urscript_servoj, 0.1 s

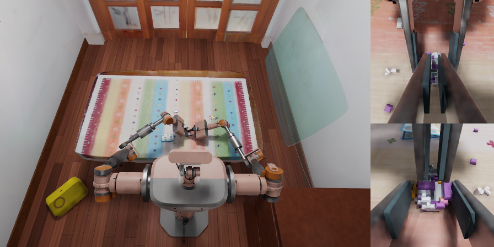R joints 135 -83 -127 -48 85 72 -84, 484 -17 18, -5 82 -57, 100 5 0, 39. L joints -124 -91 146 -78 -48 72 35, 486 -2 47, -3 -55 -84, -100 -1 5, 6. Camera -184 26 1425, 48 -1 -88, 1 -100 2
servoj([2.3506, -1.4484, -2.2173, -0.8406, 1.4819, 1.2533, -1.4601]) # right
rq_move(127) # right
servoj([-2.1680, -1.5818, 2.5514, -1.3669, -0.8428, 1.2579, 0.6036]) # left
rq_move(235) # left

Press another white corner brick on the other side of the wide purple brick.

rq_move(149) # right
servoj([-2.1584, -1.5773, 2.5529, -1.3771, -0.8351, 1.2504, 0.6008]) # left
rq_move(250) # left
